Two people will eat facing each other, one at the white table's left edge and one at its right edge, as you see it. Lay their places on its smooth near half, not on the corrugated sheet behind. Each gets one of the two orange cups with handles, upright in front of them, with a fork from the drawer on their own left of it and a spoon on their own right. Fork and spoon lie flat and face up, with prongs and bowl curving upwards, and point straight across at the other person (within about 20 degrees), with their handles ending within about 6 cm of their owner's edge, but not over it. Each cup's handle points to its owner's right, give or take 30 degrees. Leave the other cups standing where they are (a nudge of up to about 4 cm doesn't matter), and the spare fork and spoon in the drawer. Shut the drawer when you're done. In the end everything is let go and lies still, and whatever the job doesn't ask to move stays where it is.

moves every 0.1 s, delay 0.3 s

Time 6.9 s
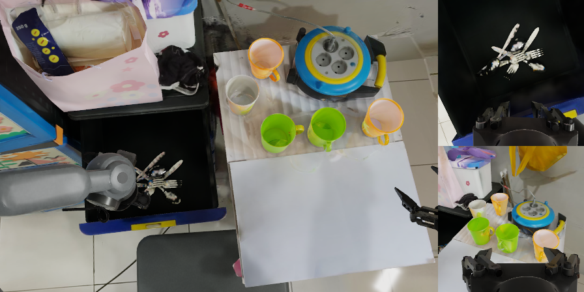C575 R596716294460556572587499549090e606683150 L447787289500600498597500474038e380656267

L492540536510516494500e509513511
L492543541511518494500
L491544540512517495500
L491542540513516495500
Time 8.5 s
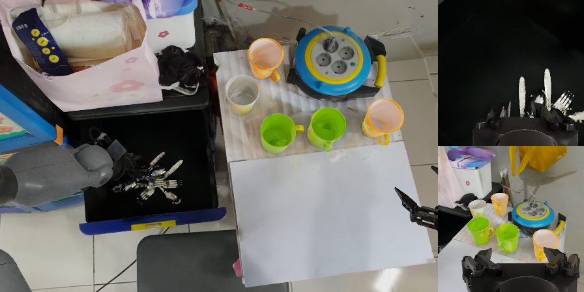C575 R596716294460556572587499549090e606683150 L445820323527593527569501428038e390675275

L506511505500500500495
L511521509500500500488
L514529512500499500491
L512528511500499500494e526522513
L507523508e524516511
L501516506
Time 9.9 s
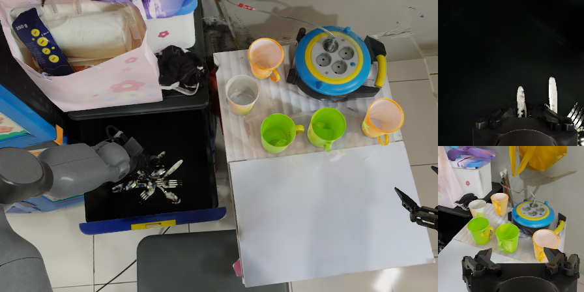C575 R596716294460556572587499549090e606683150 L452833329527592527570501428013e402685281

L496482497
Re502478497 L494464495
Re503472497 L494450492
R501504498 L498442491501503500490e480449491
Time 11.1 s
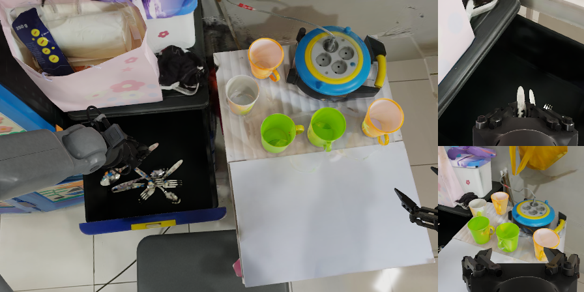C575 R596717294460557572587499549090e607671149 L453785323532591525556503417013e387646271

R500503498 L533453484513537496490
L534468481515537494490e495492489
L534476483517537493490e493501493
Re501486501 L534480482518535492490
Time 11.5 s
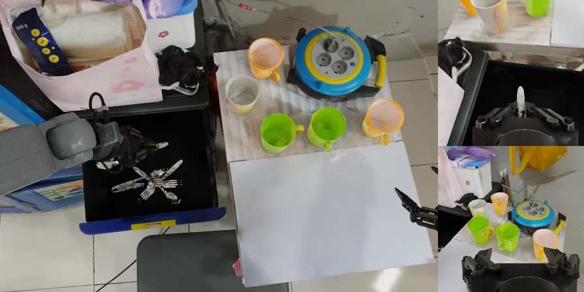C575 R596716294460557572587499549090e607667149 L463760317545587520520512403013e382633261

Re501485501 L535480483520534491490
L535481483522533490490
L535481483524532489490
R491499501497497502500 L535481482525530488490e489521499
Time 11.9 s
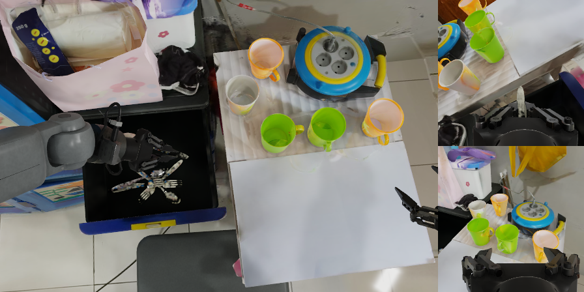C575 R596716294460556572587499549090e607665149 L476749310563577512470539413013e381632259

R482499501494494504500 L535480483526528487490
R464501501488487508486 L536479483528526486490
R448501501483481511486e539473556 L536479483529524485490
R438501504482477515478e543475573 L536480481530522484490
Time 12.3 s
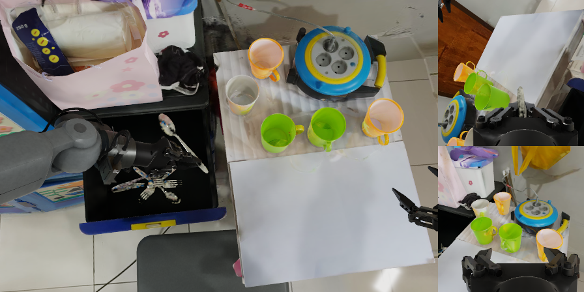C575 R593716294457558569586503551090e610662152 L489742303579562504446572455013e378638259

R434504502481475517485 L535480483531521484490
R433504503483476519480 L535480482532519484490
R432502504484477521486 L535480485532516483490
R432504502484478523480e516519592 L529484485527512485490
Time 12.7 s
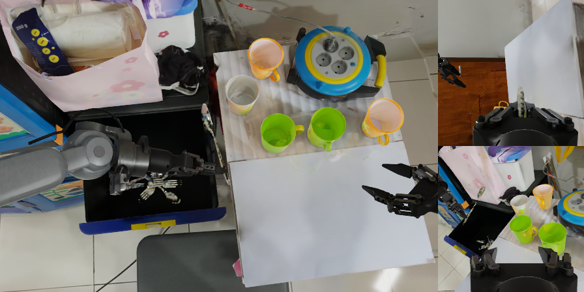C575 R569716294427558536562536570066e625657176 L505733295592539495462591519013e376650261

R433505502485478524486e507525592 L523488488522509488490
R443506501488482522485 L516491492515506491490
R452505502490487519491 L512494495511504493490
R467505500492492513492 L506498498506502497490
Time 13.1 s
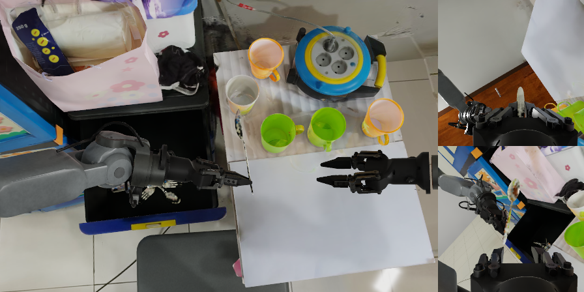C575 R545715295407537504528561574047e634662205 L516726290597522490487581557013e378657265

R478505500495494508500 L503500499
R490504500498497504500
R496503500
R500503500
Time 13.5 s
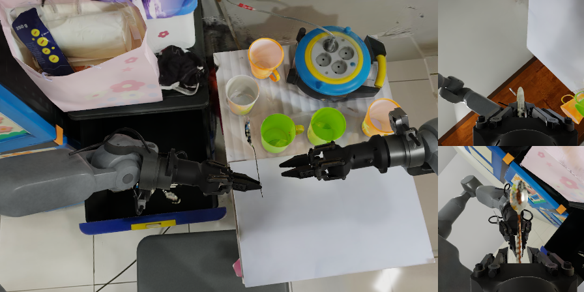C575 R529715296402514484499573569034e633671228 L520724288598515488497574567013e380660268

R500502500
R500502500
R500502500
R500502500
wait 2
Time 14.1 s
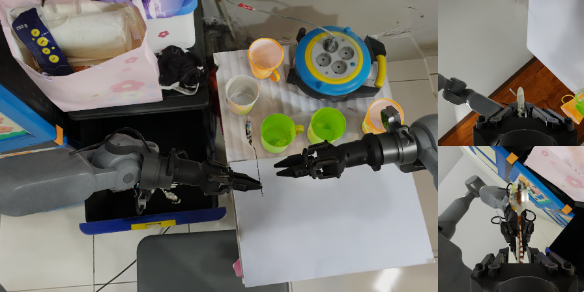C575 R527716296402511482496573568033e633672231 L521724289598516488497574568013e380660268

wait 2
R495502499
R489504499
R479505495
R473505493
R478503493
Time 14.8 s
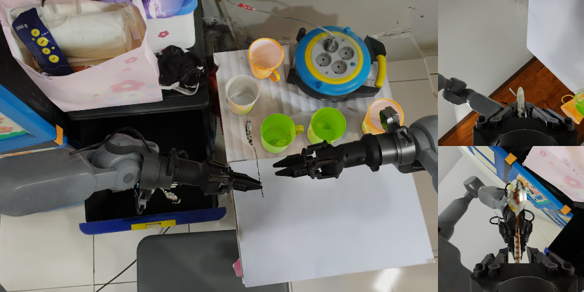C575 R525717297402511483497573568033e632673232 L521724289598516488497574568013e380660268

R486501494
R493500497500500500467
R497500498500500500467
R500500499500500500478
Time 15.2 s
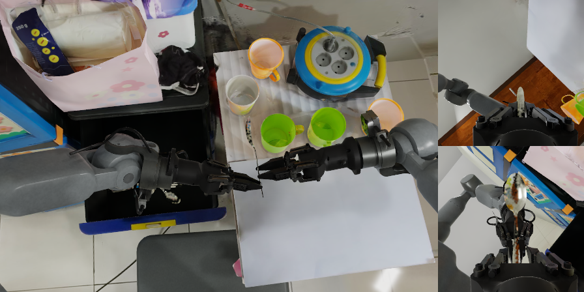C575 R517719295402511483497573568033e632674234 L521724289598516488497574568013e380660268

R500500500500500500489
R500500500500500500489
R500500500500500500489
L500499499500500500517
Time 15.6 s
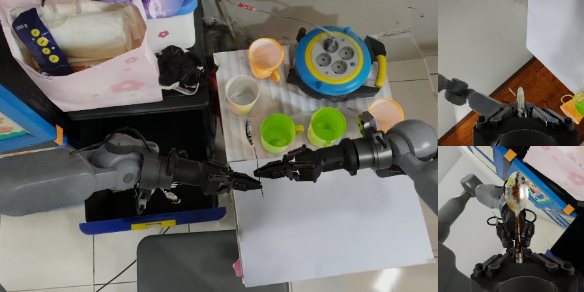C575 R516719295402511483497573568012e632674234 L521724289598516488496574568013e380660268

L499499499500500500517
L499499499500500500514
hold
R508504501503500497490 L490499502
R516508502507500494490 L482498502
R533514506514500487490 L463504507502500505500
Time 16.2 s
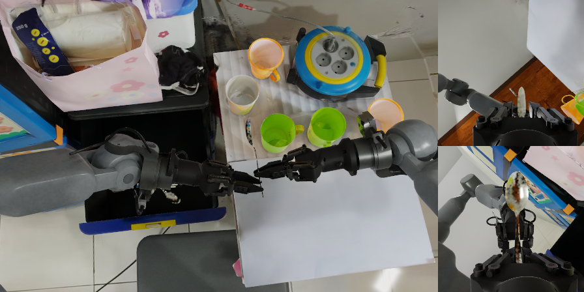C575 R516719295402511483497573568012e632674234 L521724288598516488497574568029e380659267

R546520510520499481490 L448510509504500509500
R555521513524498478490 L443524514508500517500
R558522512525497477490 L445538513510502524500
R559522512524496477490 L446541514510504526500
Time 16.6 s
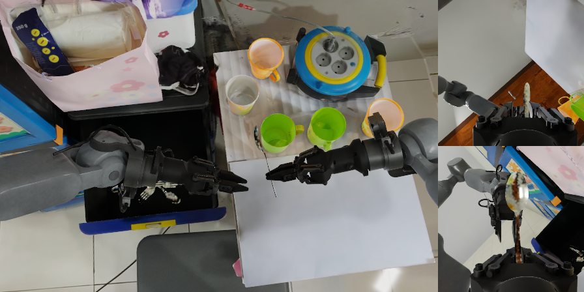C575 R528727296407533485508560579012e633671228 L507725290597522487493571570029e375655261

R558522511523494476490 L446541514510504527500
R557522511522493475490 L446541515510504527505
R557522511521492475490 L447540513509506526505
R557523510519491474490 L446541513508507526500
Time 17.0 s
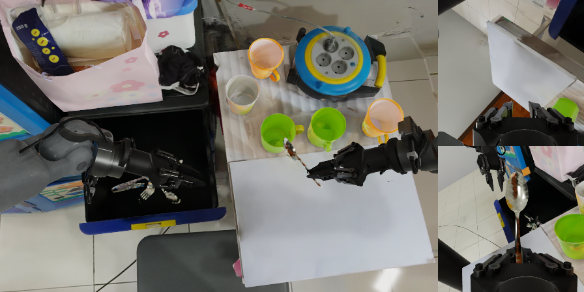C575 R550738299423564494517530594012e634667218 L487739295584552488477556579029e371647255

R557524509518490474490 L446541513508507527500
R556524509517489474490 L446542512507507527500
R556527507515489473490 L447543511506508526500
R542534504510491478490 L451548510505509525500
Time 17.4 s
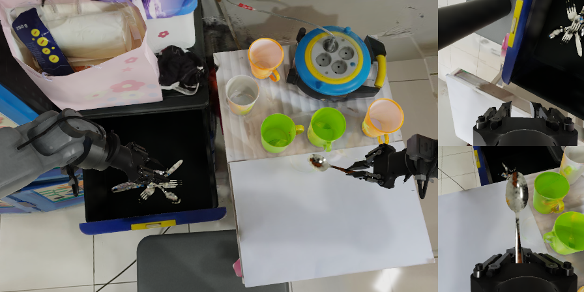C575 R577750303458590510507492599012e635664209 L462758302553584492467530590033e377638258

R529542499506493485490 L456553507504509523500
R513540496502496493490 L465559503502509520500
R502534494 L471562501501508518500
R499523498 L480565500501508514500
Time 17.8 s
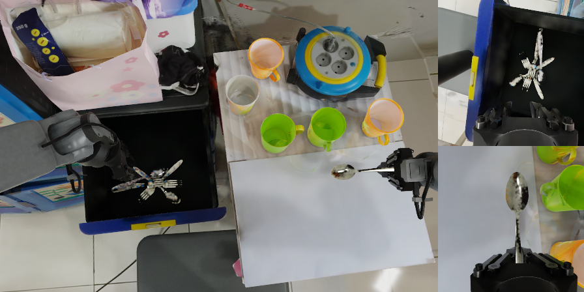C575 R595761306485597522490477597012e634661206 L445774307523597496471511595033e386636266

R500516499 L485567498501508511500
R500508500 L488559498500507509500
R500503500 L491550498499506508500e530537520
L494533502500504505500e522525513
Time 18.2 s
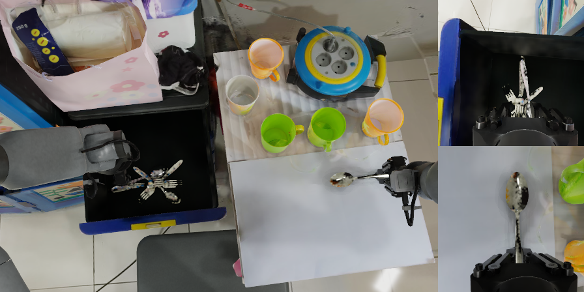C575 R597773305488597522487477596012e634662208 L435799308500600498481502598033e399648280

L495521501500502503500
L495510501
L498504500
hold
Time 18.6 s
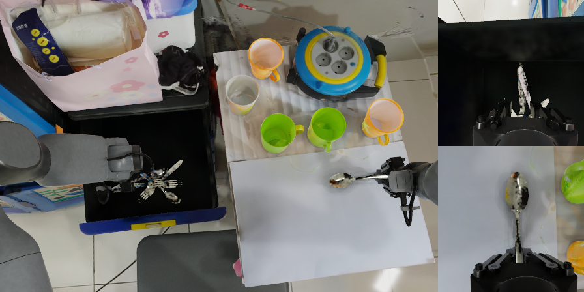C575 R597774305488597521487477597012e635662209 L432816308491600498488501599033e409661287

hold
R500499500500500500515 L501505503502496499500
R500499500500500500515 L503509505502492496500
R500499500500500500513 L506518509502484492487
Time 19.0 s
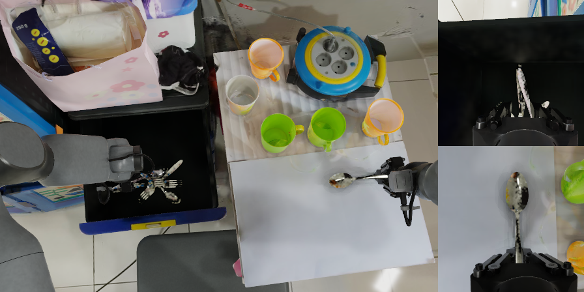C575 R597774305488597521487477596012e635662209 L431818308490599498488501599033e409664287

L508525515503477489487
R501491499 L505527510503485492490
R501483498 L500526505501494497500
R501471499 L501519501e511514504
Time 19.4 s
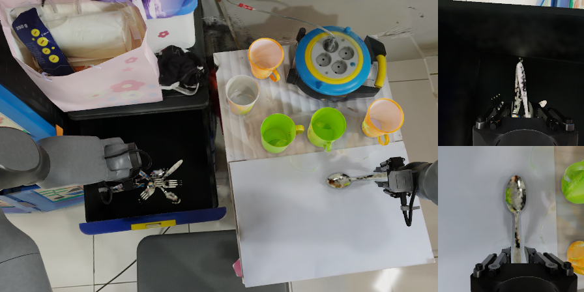C575 R597774305488597521487477597025e635662209 L434823310498600499472500596026e406668285

R502462498 L501512502e511508504
R502468500 L499506501501501501479
R502479502 L499503499500500500479
R500491500 L501501499500500500489
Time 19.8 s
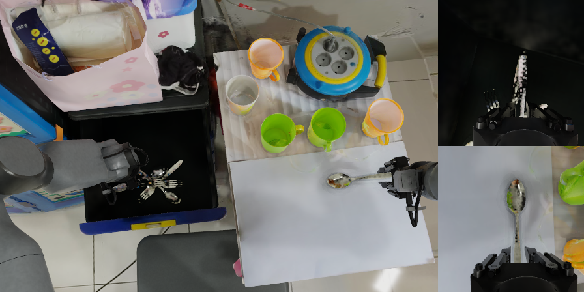C575 R598767303488597520487478597026e634661206 L434832312503600501462501593020e405677284

R499496501 L501501499500500500492
hold
hold
hold
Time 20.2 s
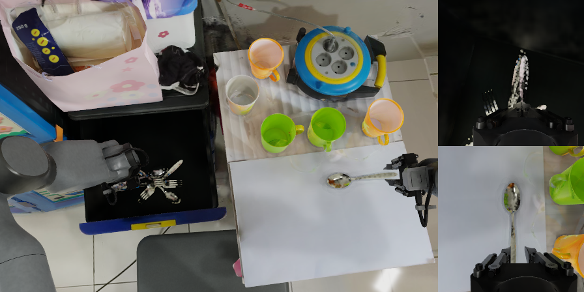C575 R598760303489597521487477597026e634660202 L434833312503600501463500593000e406677285

L499491499500500500517
L498482499500500500517
L482482497500500500523
L469488492500501500513
L470495490500501500509
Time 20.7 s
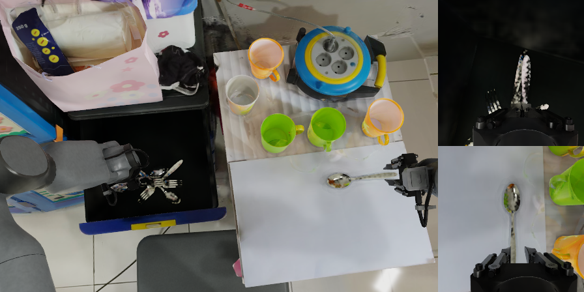C575 R598759303488597521487477597026e634660202 L434830311503600501463500593013e405676284

L481497493
L492498497e501495501
L496499500e504496502
L499499502
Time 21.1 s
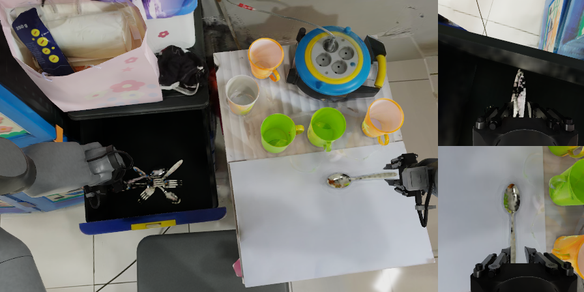C575 R598759303488597521487477597026e634660202 L425828309503600501464500593026e400671282

L498498502
L498498502
L499499503
L499500502
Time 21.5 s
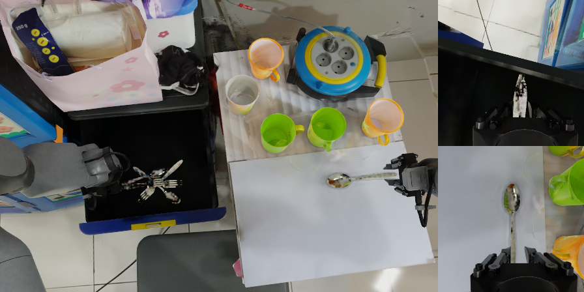C575 R598759303488597521487477597026e634660202 L424827308503600501464501593027e400670283

hold
hold
hold
L497499499498500505500
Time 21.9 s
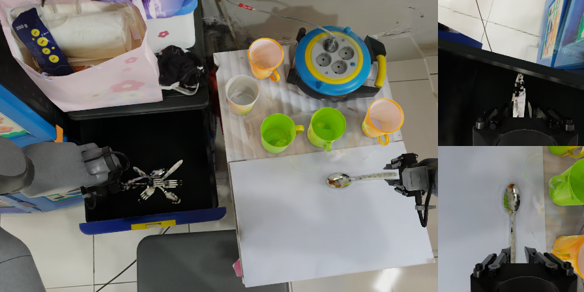C575 R598759303488597521487477597026e634660202 L424827309503600501464500593027e401670283

L495498498495500510500
L498508500496500509500
L497519501498500507500
L496520497498500504500
L500514498
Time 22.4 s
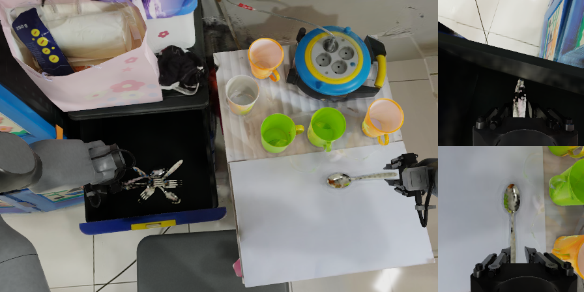C575 R598759303488597521487477597026e634660202 L422828309493600497464500593027e405671285

L499506500500500500472
L501503499500500499472
L501501499500500500483
L500501499500500500486
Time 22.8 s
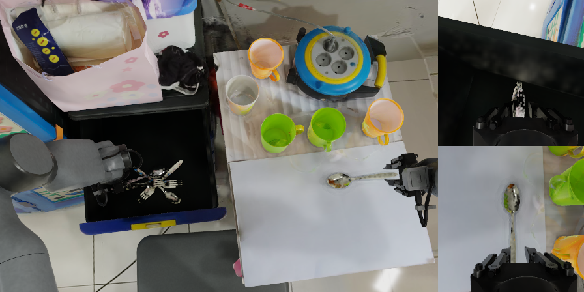C575 R598759303488597521487477597026e634660202 L421833308490599496464500593017e408676286

L501501499500500500486
L501501498500500500486
hold
hold
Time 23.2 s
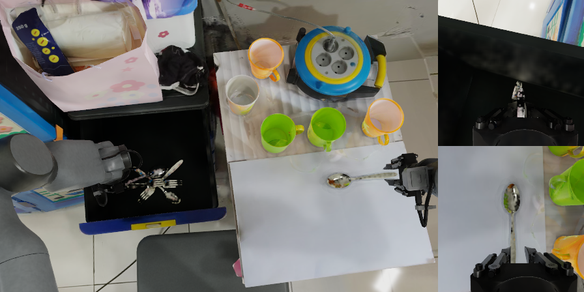C575 R598759303488597521487477597026e634660202 L421834308490599496464500593014e408676286

hold
L502491499
L503482500
L504463504
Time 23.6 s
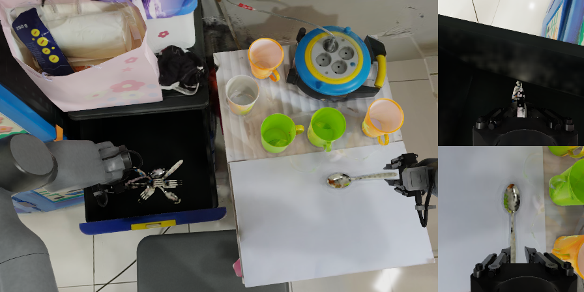C575 R598759303488597521487477597026e634660202 L421834308490599496464500593014e408675286

L505449506
L508442504
L510442501
L513440498e506443494
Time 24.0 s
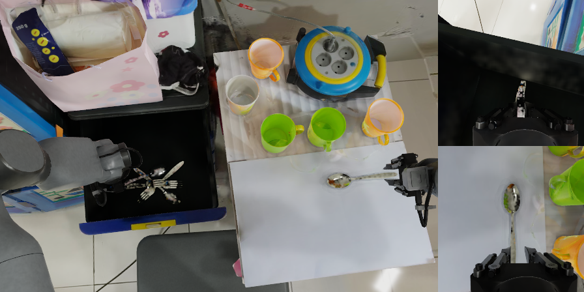C575 R598759303488597521487477597026e634660202 L422824308490599496463500593014e407668285

L515437498e512440491
L515434498
L514434496
L520435496501496497490
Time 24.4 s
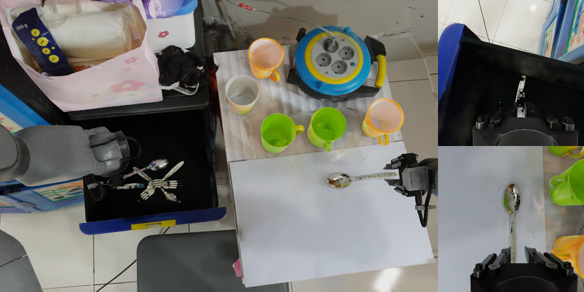C575 R598759303488597521487477597026e634660202 L427800307490599496463500593014e405646282

L524435497501491495490e508444471
L529443497502479490490e504452470
L532450497502470486490
L530466496499465484490
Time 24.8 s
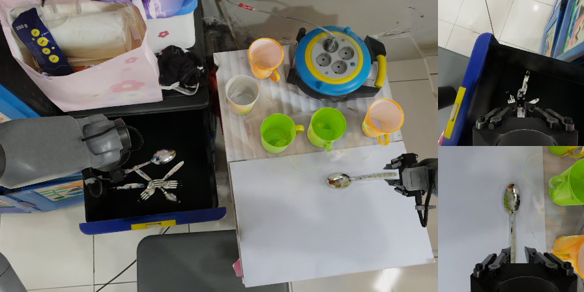C575 R598759303488597521487477597026e634660202 L434774305493600495458502591014e405625274

L532477498497464484490e489488481
L530484497494464484490e496491488
L527485498493465484490
L527485498489466484490
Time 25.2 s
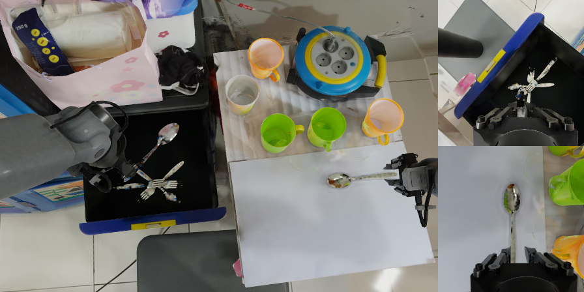C575 R598759303488597521487477597026e634660202 L448757302517598495424516563014e401614263

L528485496486467483490
L527485498484467484490
L527487497482468484490
L528487496480471483490
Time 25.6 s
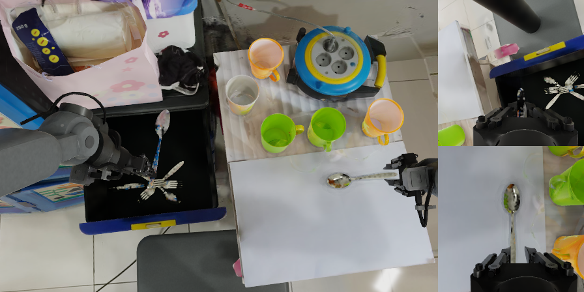C575 R598759303488597521487477597026e634660202 L462751298543590495411543513014e397613259

L527488494477472483490
L527488496474474484490
L527487496473476483490e483523504
R493497497499503504500 L527488497472478484490e476531503
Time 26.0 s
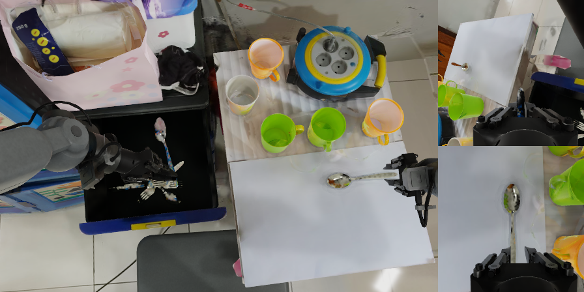C575 R598759303488597521487477597026e634660202 L475744296566575496431559458014e394616259

R485493495498506509500 L530486496470479482490
R471485490496512518500 L531485497469482482490
R459480486493517526500 L529487495468485483490e482540507
R454477483490519529500 L529488496467488483490e475551503
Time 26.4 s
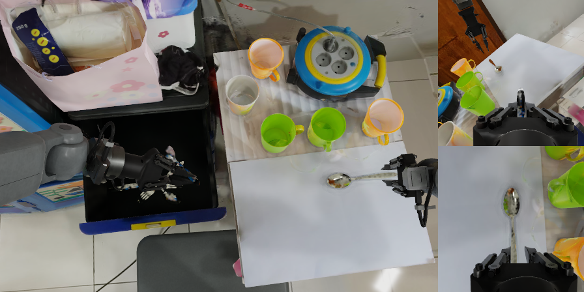C575 R595758302484597521491478597026e634660201 L487738293584555495467543416014e388625262

R452476482488519531500 L530485497466488481490
R450476482485518531500 L531485497465492482490
R451477481482517531500 L530486495464495482490e492555507
R449477481480515531500 L529487497465497482490e494559506
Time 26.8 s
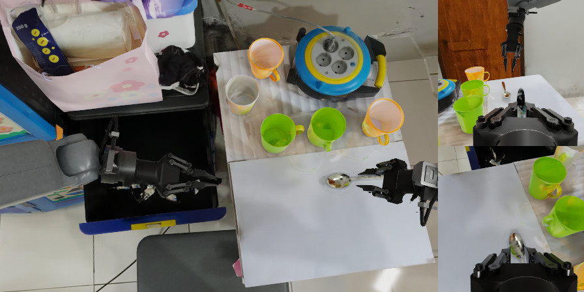C575 R576749297452586518521491597026e633659197 L500731291595529494494499400014e383641266

R450478480479513530500 L528486498465498481490
R449479480477510529505 L524490497473501485490
R448480478476508529505 L519493497479503489490
R455484481479505525500 L514494500484503492490
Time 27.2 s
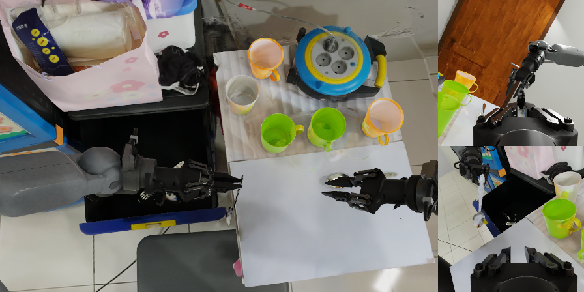C575 R553737291421559516539529587026e633659195 L512725289600500493494448415014e382661270

R463488483482502520500 L512495499487502493490
R474492488488501513500 L506497500493501496490
R482496490492500509500 L502500499
R491499495495500505500 Le505493505
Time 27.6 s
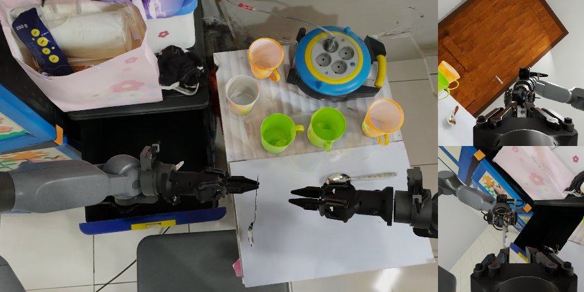C575 R533727284404524513526569567030e634660200 L520721288598482493482425436014e387673274

R497502497 Le505493505
R500502499
R500502499
R500502499
